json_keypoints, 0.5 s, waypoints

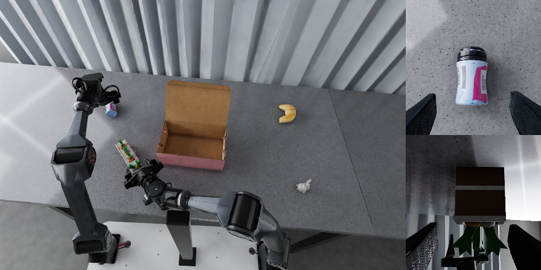R 259 201 67, 66 53 -53, -62 79 3, 68. L 545 389 103, 49 18 -85, 35 -94 0, 71. Camera -100 -31 834, 56 -1 -83, 3 -100 3
{"right": {"points": [179.8, 137.1, 129.9, 286.2, 166.6, 65.6, 232.2, 235.7, 67.9]}, "left": {"points": [486.1, 366.9, 205.3, 560.8, 346.0, 103.0, 529.1, 431.7, 103.1]}}

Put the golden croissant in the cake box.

{"right": {"points": [177.5, 140.8, 134.5, 284.1, 171.5, 71.1, 229.4, 240.1, 73.0]}, "left": {"points": [485.5, 366.2, 204.7, 560.9, 345.5, 102.8, 529.0, 431.8, 103.1]}}
